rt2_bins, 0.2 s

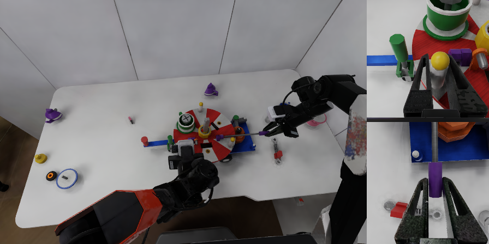R 354 -263 96, -1 52 -86, 100 1 0, 13. L 323 36 105, 95 1 -33, 2 -100 0, 14. Camera 73 61 688, 51 -5 -86, -9 -100 0

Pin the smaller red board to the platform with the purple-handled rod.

0 128 132 128 128 128 128 255 128 128 128 128 128 128 255
